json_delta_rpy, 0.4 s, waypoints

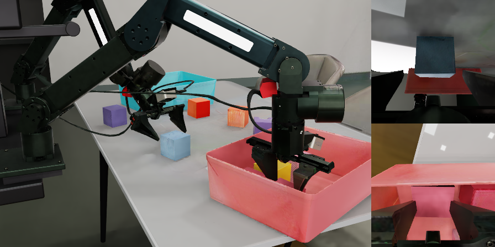R 418 -526 66, 11 7 -99, -31 95 3, 50. L 344 -120 60, 25 -77 -58, 95 32 -1, 97. Camera -32 -1060 415, 39 87 -31, 91 -41 0

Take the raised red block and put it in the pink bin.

{"right": {"position": {"x": 1.6, "y": -1.0, "z": -9.3}, "rotation": {"roll": -0.6, "pitch": -0.3, "yaw": 0.4}, "grip": 0.76}, "left": {"position": {"x": 4.8, "y": -13.1, "z": -11.6}, "rotation": {"roll": 0.2, "pitch": 0.2, "yaw": 0.5}, "grip": 0.38}}
